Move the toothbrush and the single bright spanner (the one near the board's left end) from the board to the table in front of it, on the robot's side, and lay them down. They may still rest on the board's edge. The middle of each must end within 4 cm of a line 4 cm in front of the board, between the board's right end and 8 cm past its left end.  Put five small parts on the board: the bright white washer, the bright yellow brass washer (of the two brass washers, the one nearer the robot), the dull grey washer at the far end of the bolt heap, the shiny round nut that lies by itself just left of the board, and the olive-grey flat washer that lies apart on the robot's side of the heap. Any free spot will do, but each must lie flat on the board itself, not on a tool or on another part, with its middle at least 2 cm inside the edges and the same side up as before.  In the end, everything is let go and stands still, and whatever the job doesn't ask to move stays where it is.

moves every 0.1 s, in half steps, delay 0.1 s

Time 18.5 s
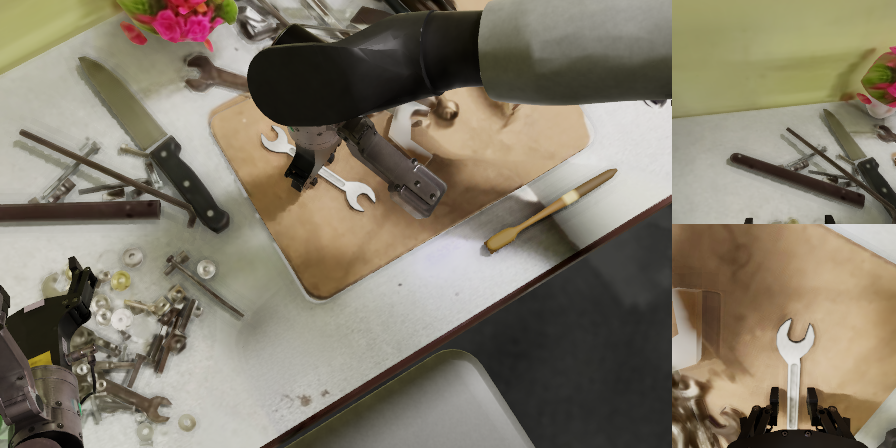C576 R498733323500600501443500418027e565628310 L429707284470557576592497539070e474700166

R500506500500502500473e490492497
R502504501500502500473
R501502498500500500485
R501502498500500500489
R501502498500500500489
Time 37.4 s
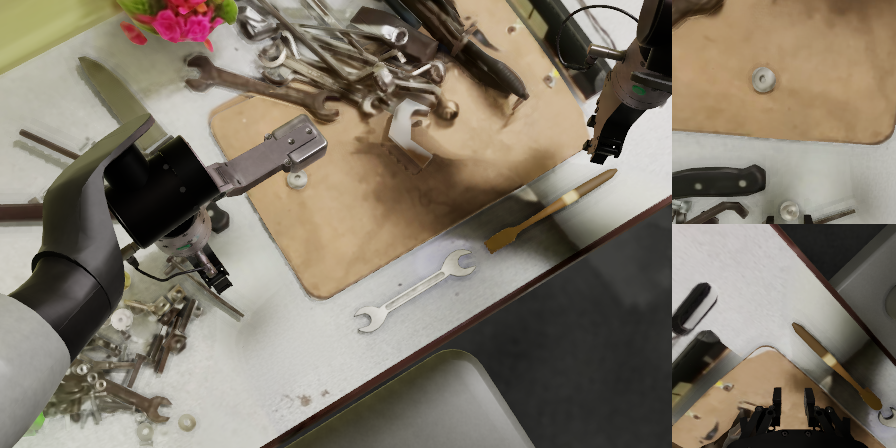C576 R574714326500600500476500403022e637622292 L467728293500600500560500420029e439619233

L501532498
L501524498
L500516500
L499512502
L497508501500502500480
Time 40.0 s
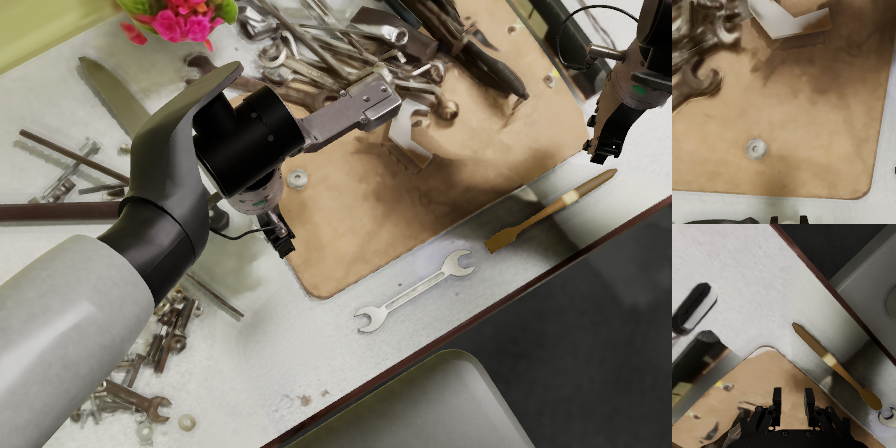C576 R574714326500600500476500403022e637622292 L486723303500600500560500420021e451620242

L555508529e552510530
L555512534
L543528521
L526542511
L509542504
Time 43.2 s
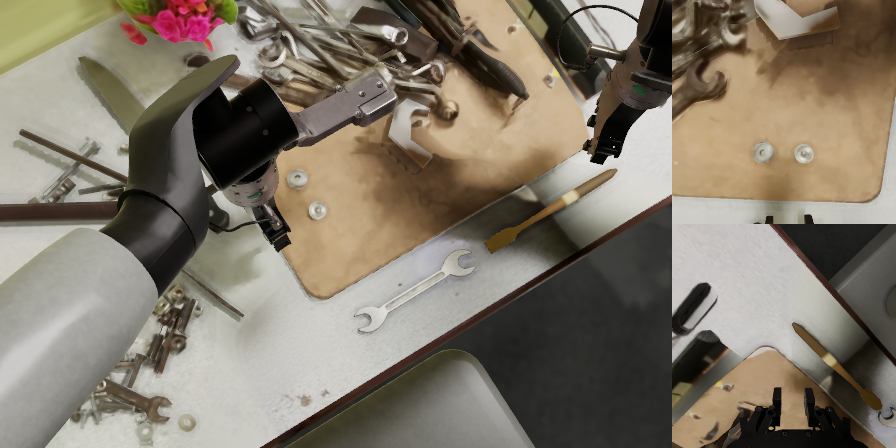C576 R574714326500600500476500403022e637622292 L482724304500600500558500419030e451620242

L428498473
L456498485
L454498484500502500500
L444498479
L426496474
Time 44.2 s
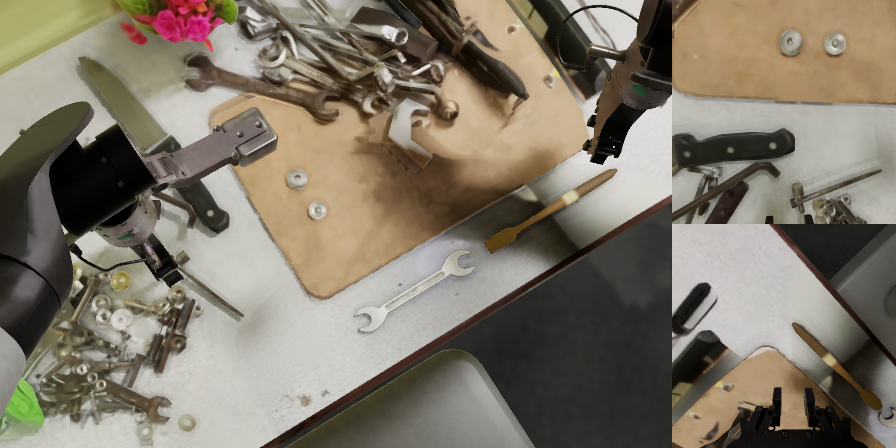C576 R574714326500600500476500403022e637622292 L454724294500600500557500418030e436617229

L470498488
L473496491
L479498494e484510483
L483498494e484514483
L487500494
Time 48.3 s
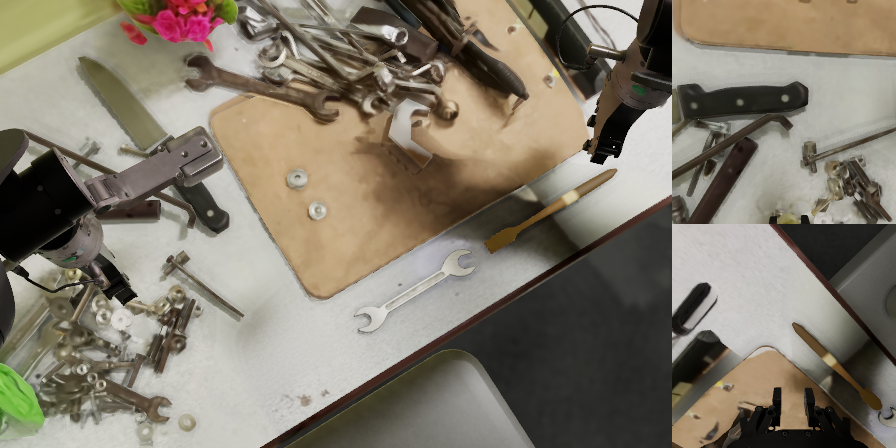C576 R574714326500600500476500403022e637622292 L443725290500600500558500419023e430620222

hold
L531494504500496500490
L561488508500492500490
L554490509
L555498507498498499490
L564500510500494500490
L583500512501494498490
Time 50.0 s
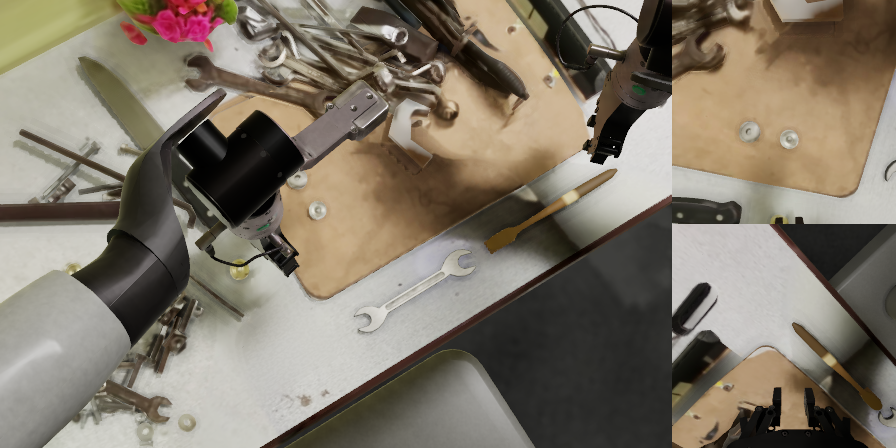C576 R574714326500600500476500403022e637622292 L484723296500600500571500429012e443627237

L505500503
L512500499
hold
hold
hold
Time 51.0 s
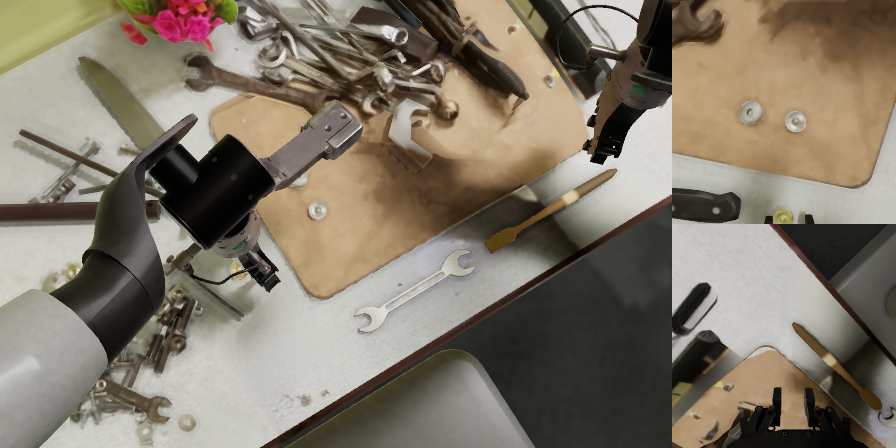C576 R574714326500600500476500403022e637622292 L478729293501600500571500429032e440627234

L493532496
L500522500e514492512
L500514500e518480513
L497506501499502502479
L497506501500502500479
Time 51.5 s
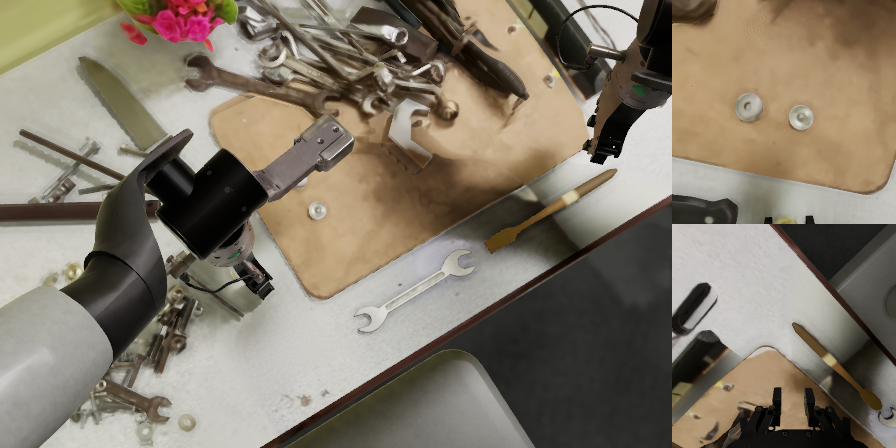C576 R574714326500600500476500403022e637622292 L477734292500600500571500429029e442625236

L502504496500500500487
L502504496500500500489
L502504496500500500489
L502504496498500499489
L502492496
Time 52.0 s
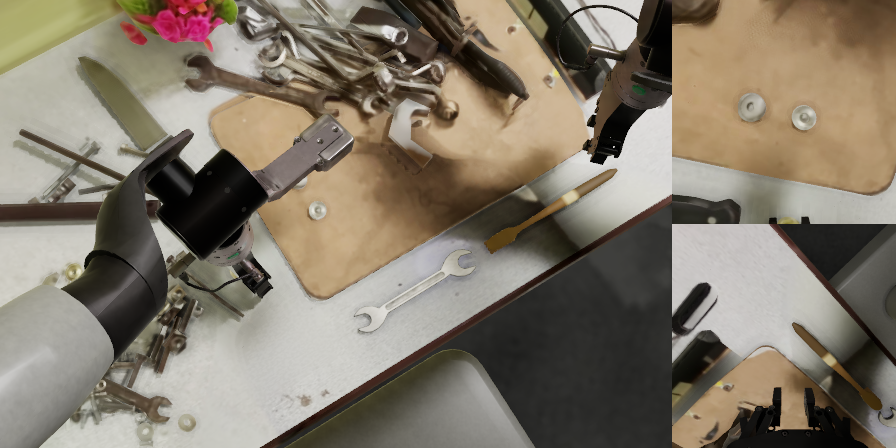C576 R574714326500600500476500403022e637622292 L477734292500600500571500429024e442624236

L501480498
L500456500
L499440502e507442495
L500460504e510454498
L496484504
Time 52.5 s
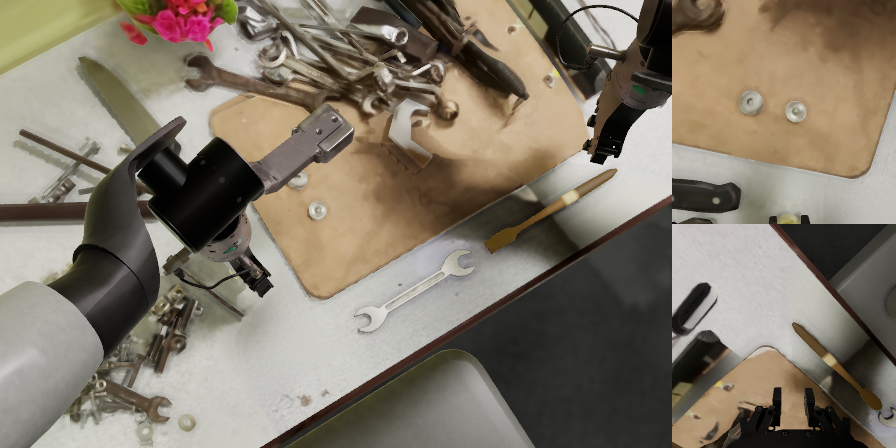C576 R574714326500600500476500403022e637622292 L477726292501600499571499430024e442618235

hold
hold
L530494508502496501490
L557486515502492501490
L553490511
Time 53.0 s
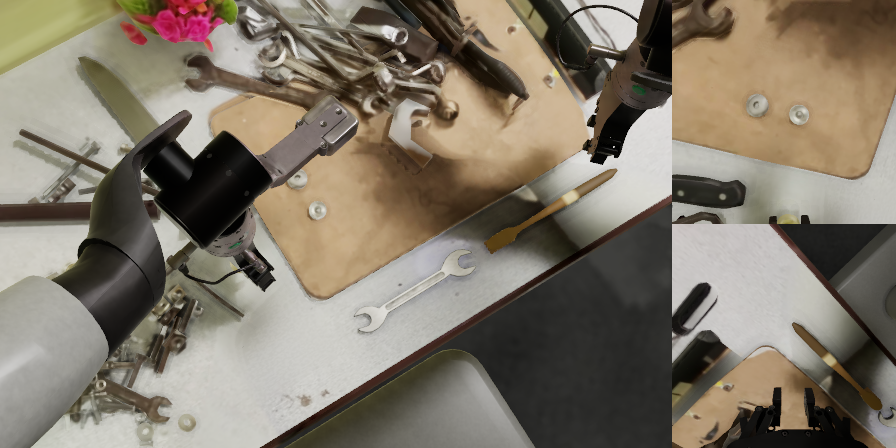C576 R574714326500600500476500403022e637622292 L480724293500600500573500431024e444617236

L549498513500494500490e539488526
L559500516500488500490e550488534
L564496523501492503490
L563502522500492500490
L571508519500490500490
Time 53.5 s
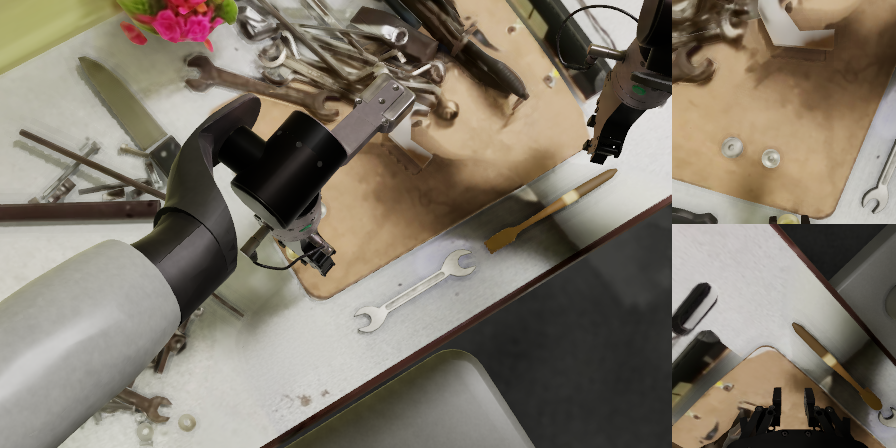C576 R574714326500600500476500403022e637622292 L495723296500600500578500437024e453617243

L549508513500492500490
L530522508500496500490
L519540507500492500490
L515544501
L506536501
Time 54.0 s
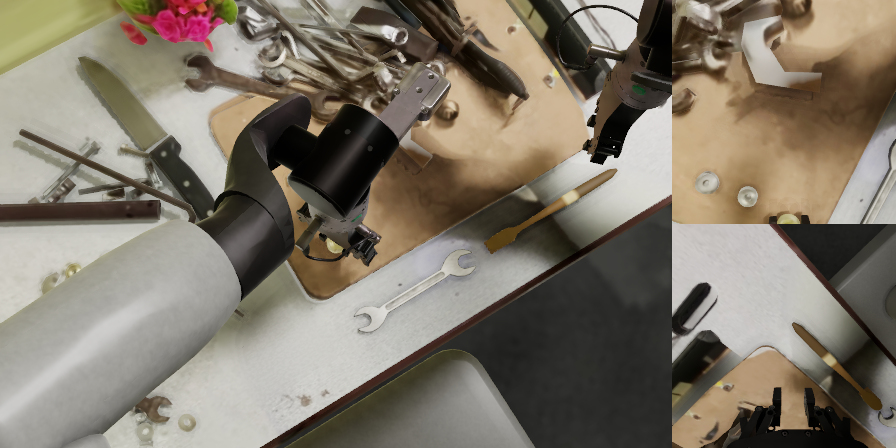C576 R574714326500600500476500403022e637622292 L505729299500600500582500443024e461621248

L499522502
L501514498
L502506501500500500514
L502504501500500500507
hold
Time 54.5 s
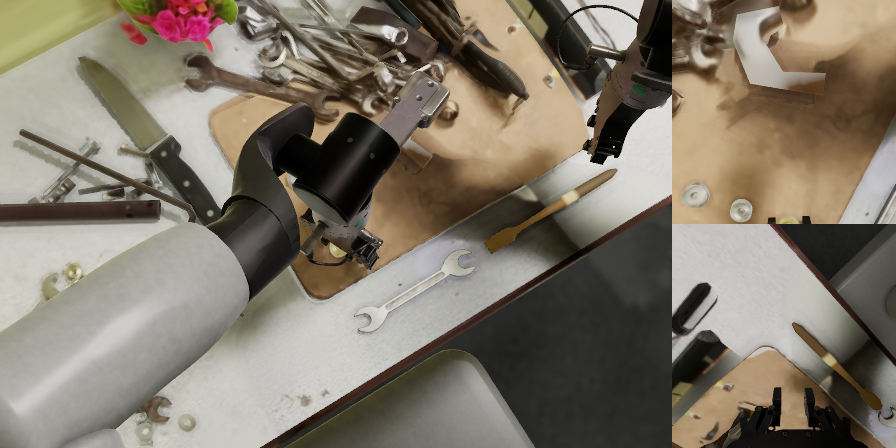C576 R574714326500600500476500403022e637622292 L505733299500600500582500443029e462624249

hold
hold
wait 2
L499486502
L500470500
L500454500
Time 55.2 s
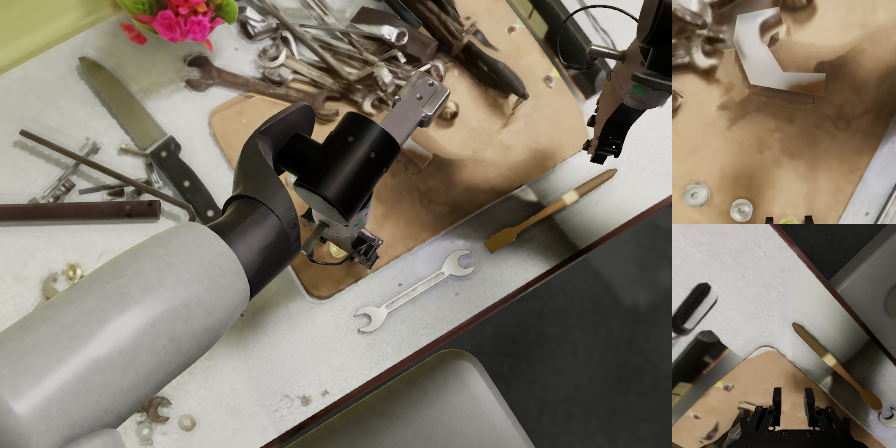C576 R574714326500600500476500403022e637622292 L505731299500600499582500443030e462623249

L499448502
L499466502
L499488502
hold
hold
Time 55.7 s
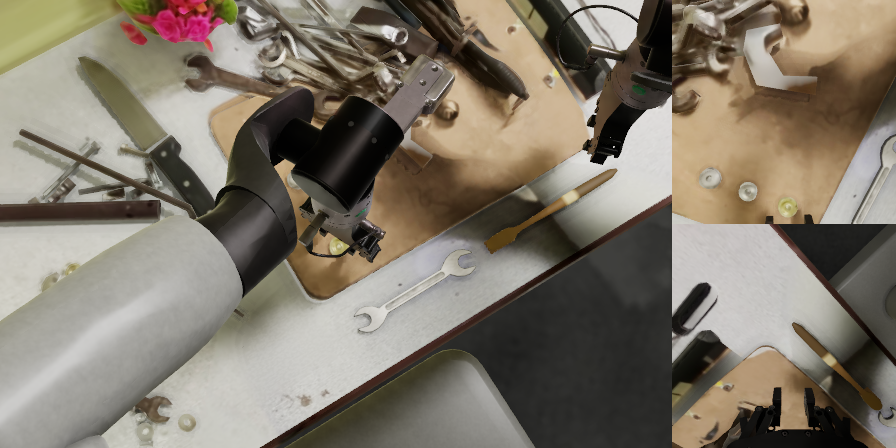C576 R574714326500600500476500403022e637622292 L505724299500600500582500443030e461618247

L472498488500498500482
L444498479500496500482
L445498484500496500489
L446498482500496500500
L439498479500494500500
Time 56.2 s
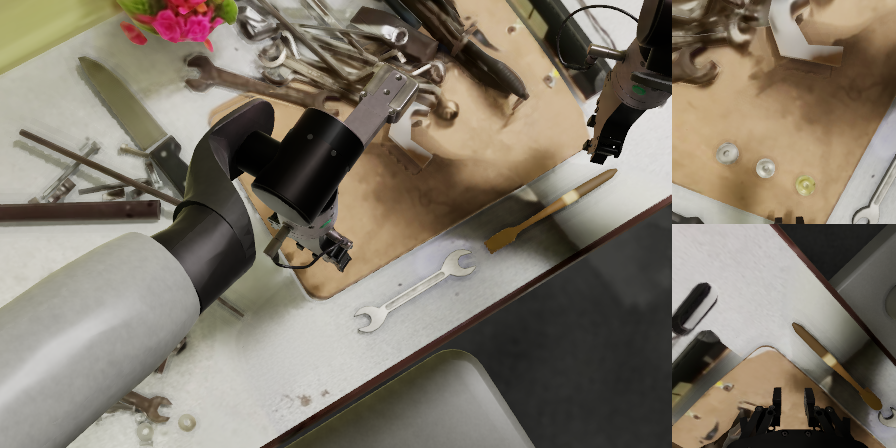C576 R574714326500600500476500403022e637622292 L496724296500600500584500445013e454617244

L427498475500492500500
L453498483
L453498483500496500500e478480478
L443498481500496500500e474476471
L425498476501494503500
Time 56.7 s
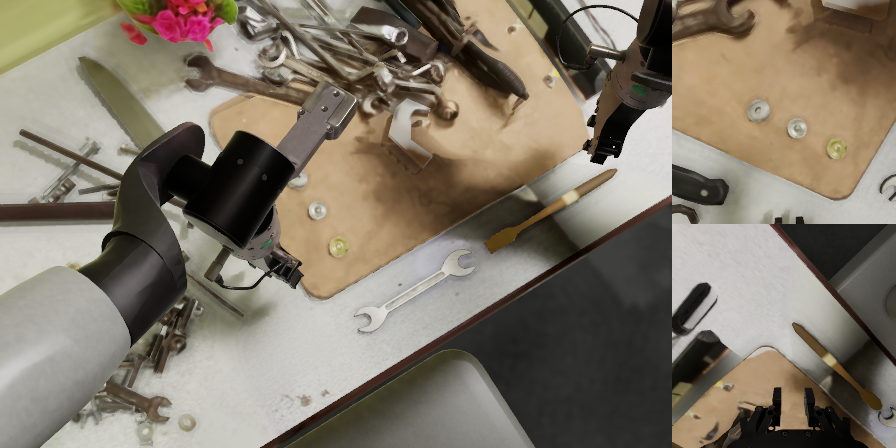C576 R574714326500600500476500403022e637622292 L482725291501600499586499449013e446615237

L451498482
L453498483501494498500
L441498480
L427498475500492500500
L453498483500494500500
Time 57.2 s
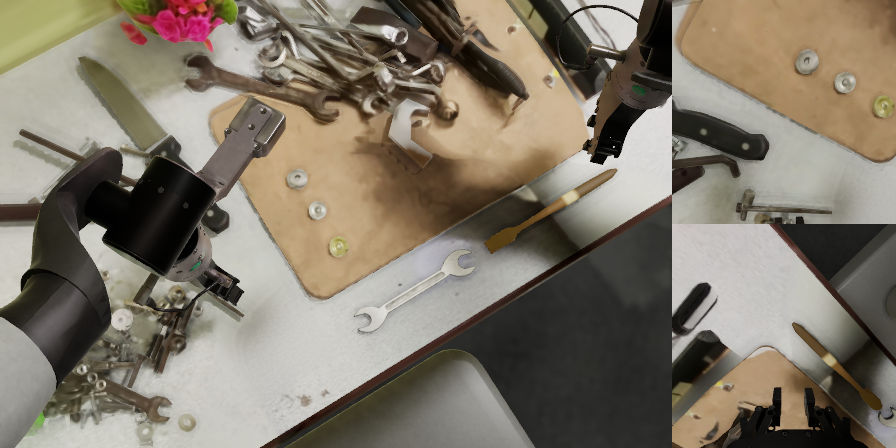C576 R574714326500600500476500403022e637622292 L467725286500600500588500453013e438613229

L452498485500496500500
L449498481500496500500
L444498481500494500500
L461496485
L468496488500496500500
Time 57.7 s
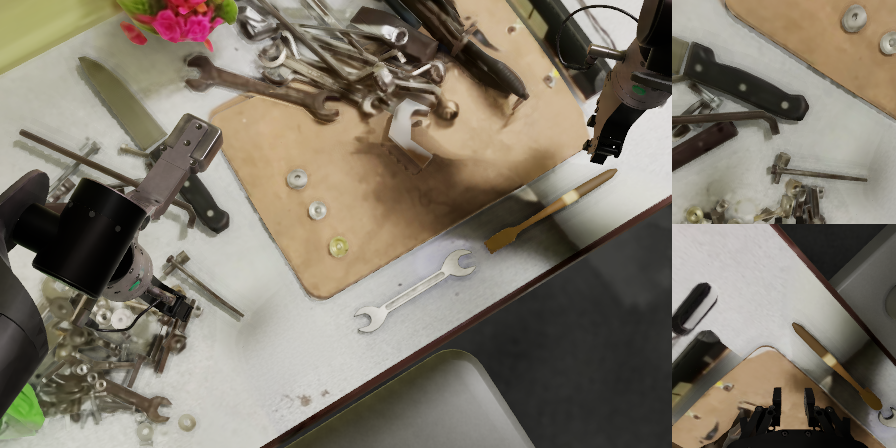C576 R574714326500600500476500403022e637622292 L454725281500600499590500456013e432612222

L473498491e482510478
L477498493e484512479
L486500493501496498500
L487500496
L487500496
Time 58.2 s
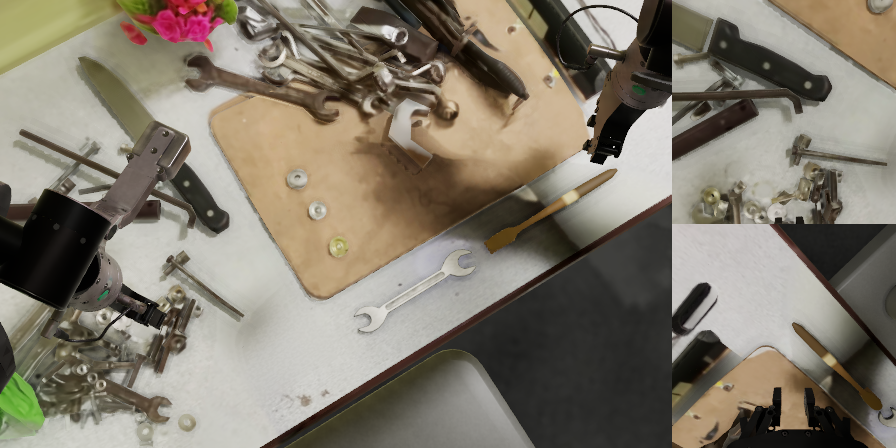C576 R574714326500600500476500403022e637622292 L448724279500600500591500458013e429613218

L487500496
L486498497
L489496499
L493498501
L497498501
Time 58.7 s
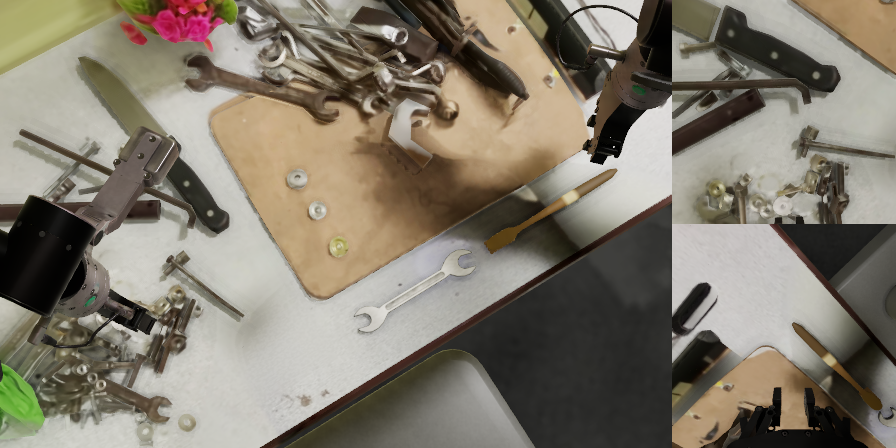C576 R574714326500600500476500403022e637622292 L445725278500600500591500458013e428613216

hold
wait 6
L505516494500496500500
L509532487500492500500
L510540485498494499500
L506538492
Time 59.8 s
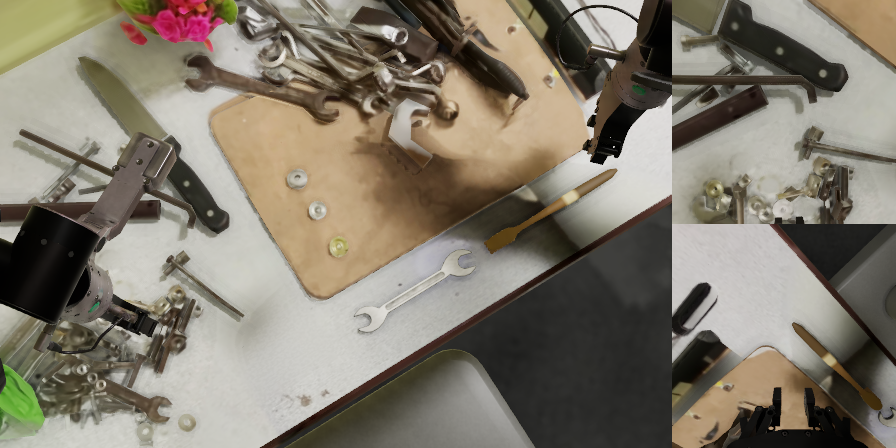C576 R574714326500600500476500403022e637622292 L445728277500600500592501462013e428615216

L503530499e495532502
L500526500e494530499
L501518498
L499512497
L500506500
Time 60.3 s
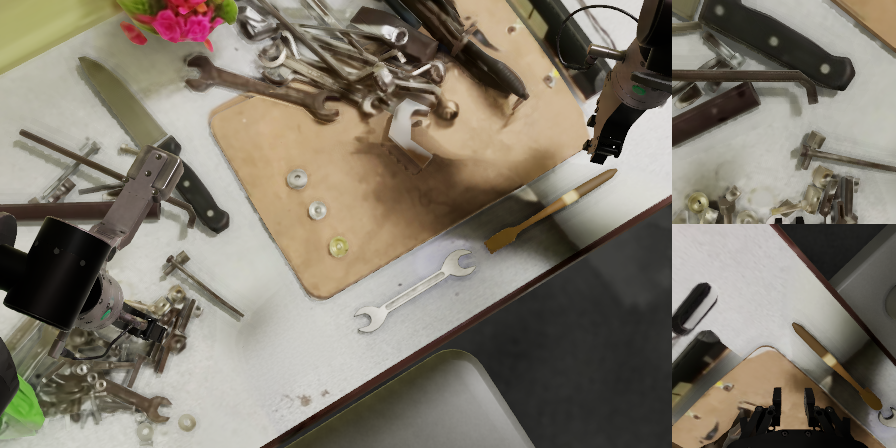C576 R574714326500600500476500403022e637622292 L446734277500600500592500462013e427620217

L501506498
L507504495
L513504491
L520504487
L523504485
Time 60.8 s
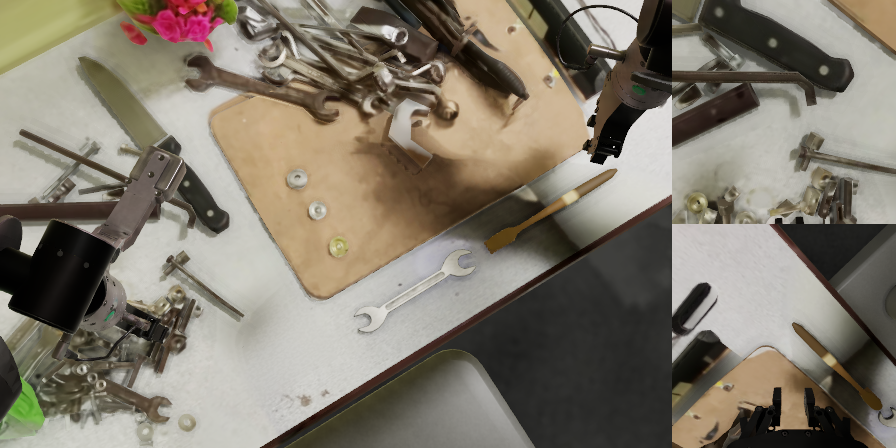C576 R574714326500600500476500403022e637622292 L447734276499600501593501462012e427620216

L517498488
L508492493
L496492500498500499509
L488496505500500500509
L486498506502500501506
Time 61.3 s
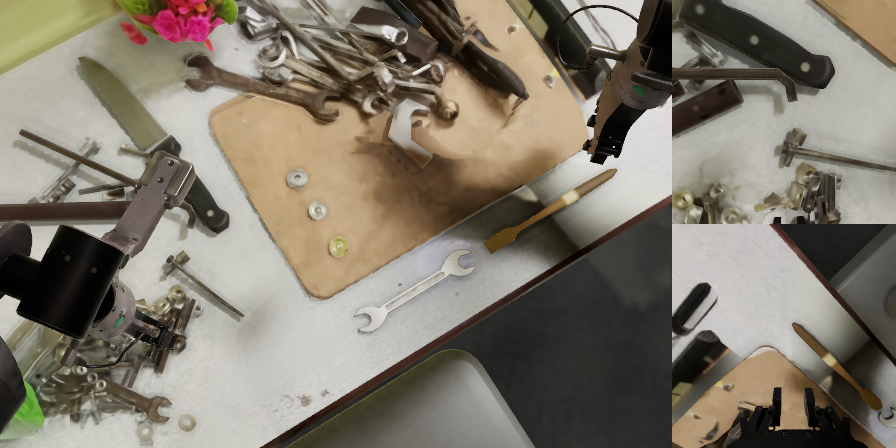C576 R574714326500600500476500403022e637622292 L449733275500600500592500462018e427620216

L488500505500500500510
L488500505500500500509
L491504505500500500506
L496508500
L497510501
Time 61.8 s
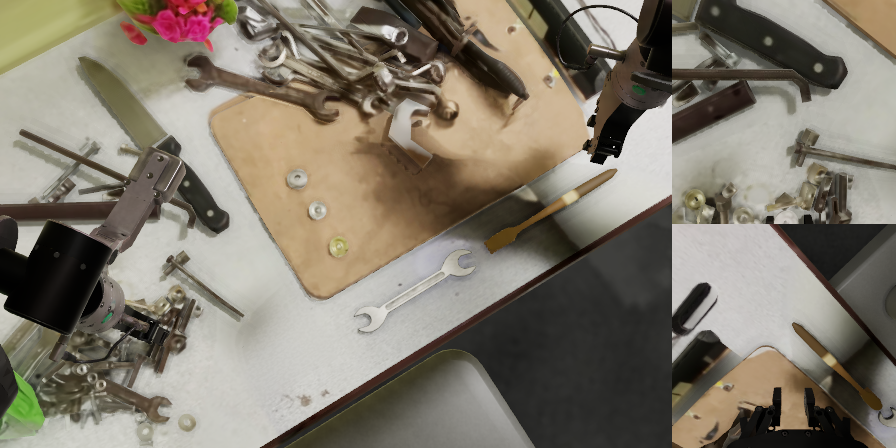C576 R574714326500600500476500403022e637622292 L447733276501600500592500462030e427620216

L500512500
L501510498
L500510496
L500510496
L501510494
L501510494
L501510494
L501510494
L501510494
L501510494
L501510494
L501510494
L501510494
L501510494
L501510494497500501508
L501510494497500501508
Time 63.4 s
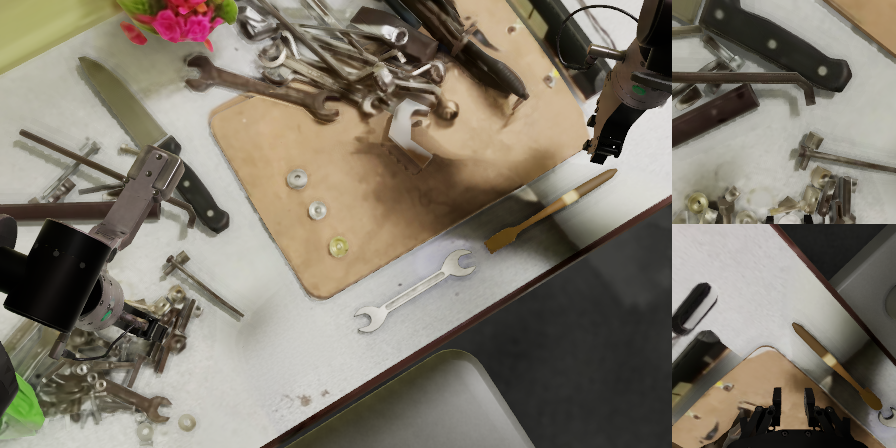C576 R574714326500600500476500403022e637622292 L447733277500600501592500462031e427620216

L501510494497500501506
L499510493
L499510493
L497510492
L497510492
L500500491
L500492491
L501492489498500499493
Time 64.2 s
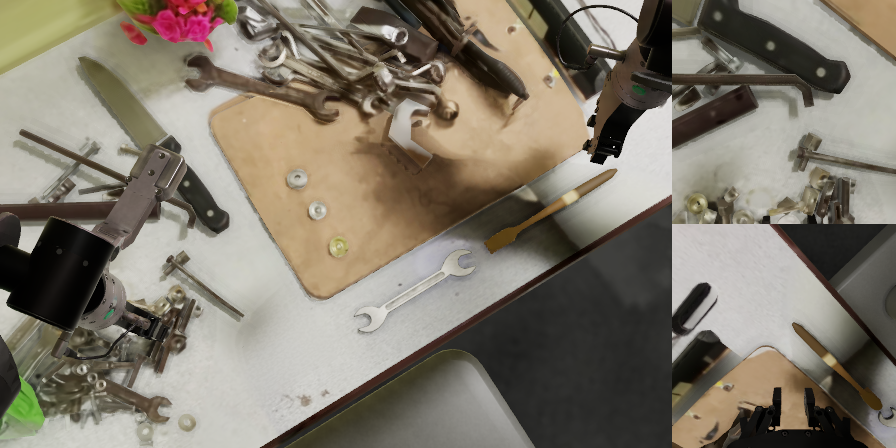C576 R574714326500600500476500403022e637622292 L447733276500600500592500462037e427620216

L502496496500500500493
L501506498500500500495
L501512498
L501512498
L498510499
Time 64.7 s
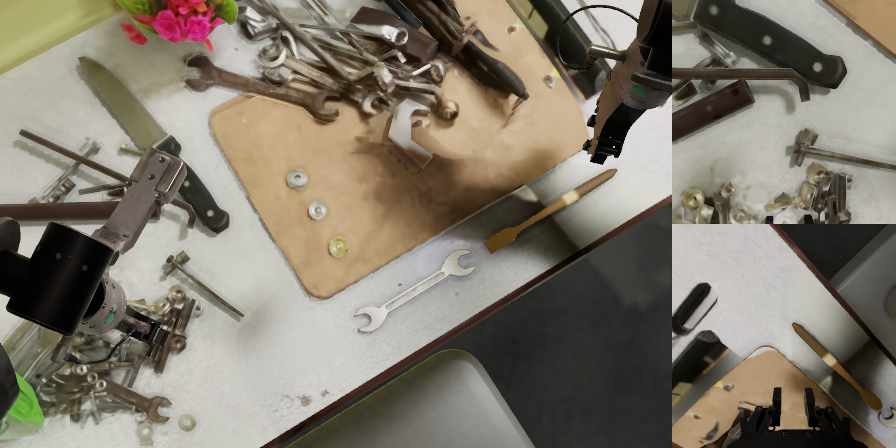C576 R574714326500600500476500403022e637622292 L447733276500600500592500462030e427620216

L498510499
L501508498
L500504500
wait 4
L501504498
L501504498
L501504498
L501504498
L501504498
L501504498
L501504498
L501504498500500500482
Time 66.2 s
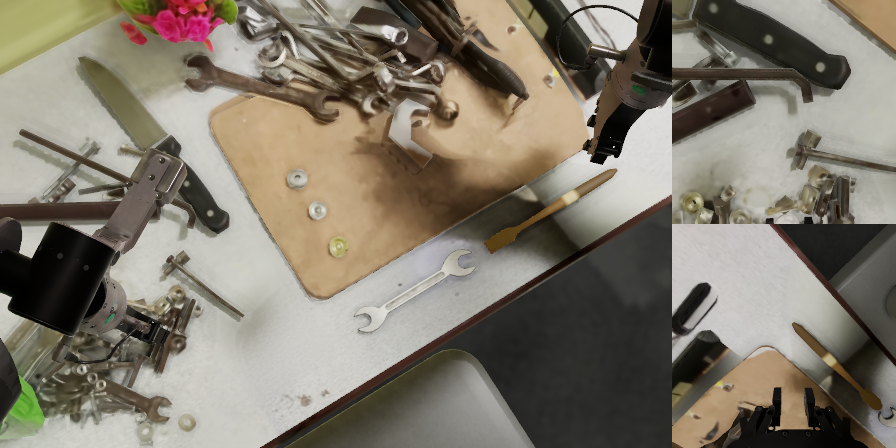C576 R574714326500600500476500403022e637622292 L447734276500600500592500462030e427621216

L501504498500500500482
L502502496500500500488
L502502496500500500489
L502502496498500499489
L502490496
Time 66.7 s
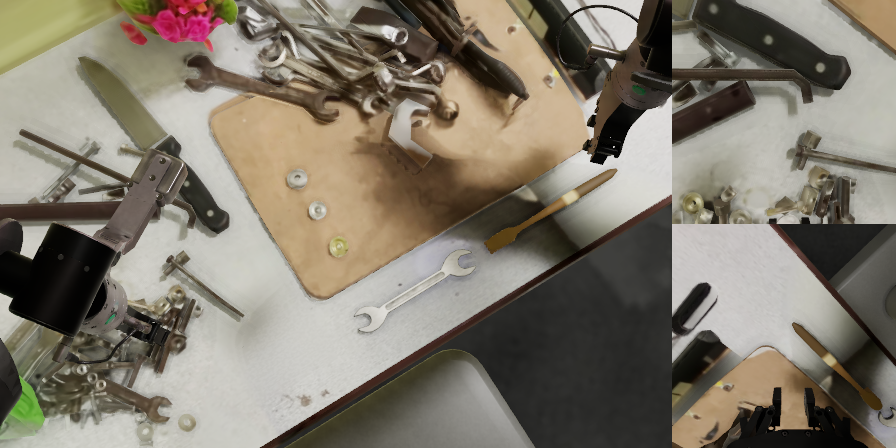C576 R574714326500600500476500403022e637622292 L447734276500600500592500462024e427620216

L499478497
L499454502
L499438502
L500458504
L501484503
